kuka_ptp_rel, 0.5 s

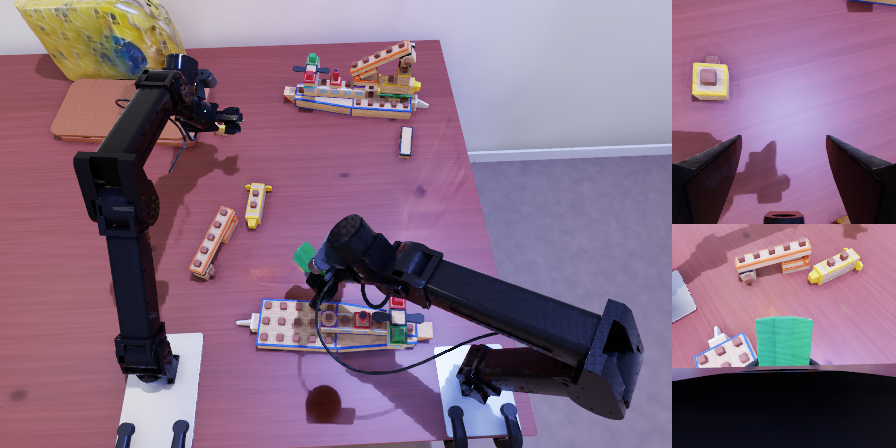R joints 58 74 53 -26 -5 1, 175 10 145, 29 62 -73, 87 -48 -7, 43. L joints -2 134 120 -53 17 5, 543 248 96, 38 -29 -88, -22 -95 22, 62. Camera -110 -43 851, 47 2 -88, 4 -100 0

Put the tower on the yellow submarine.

R: PTP_REL {A1 6.28, A2 11.94, A3 13.87, A4 -15.17, A5 1.98, A6 -4.92}
R: GRIP(0.0)
L: PTP_REL {A1 1.60, A2 7.12, A3 4.81, A4 6.56, A5 -8.31, A6 4.92}
L: GRIP(61.9)
